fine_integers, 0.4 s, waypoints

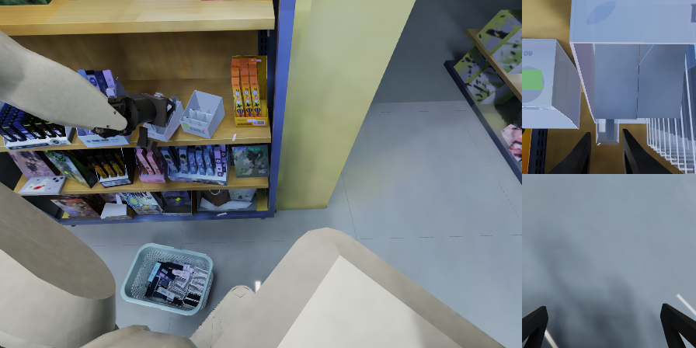R 473 -328 52, 77 -6 -63, 3 -99 13, 89. L 351 634 653, 77 29 -57, -36 93 -1, 24. Base. Head 40 58. Camera 106 86 1156, 41 35 -84, 65 -76 0
47330,-32755,5185,27437,1299,12980,8902,35126,63434,65317,-4115,21457,1986,2435,0,0,0,7029,10163

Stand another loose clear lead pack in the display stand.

47324,-32755,5201,27441,1291,12971,8892,30550,62286,67923,-3942,21438,2104,2381,0,0,-2,7029,10163
